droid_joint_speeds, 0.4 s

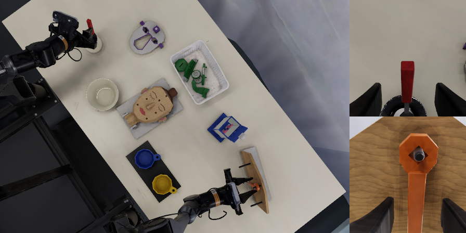R joints -17 118 -40 3 -58 -2, 449 -456 127, 91 -35 -23, -36 -93 1, 40. L joints -3 72 -36 47 32 -72, 307 343 177, 60 36 -71, 51 -86 -1, 45. Camera 348 -131 1175, 3 3 -100, 80 -60 0

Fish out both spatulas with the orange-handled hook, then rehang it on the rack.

[0.00, 0.00, 0.00, 0.00, 0.00, -0.01, 0.65, 0.00, 0.00, 0.00, 0.00, 0.00, 0.00, 0.56]
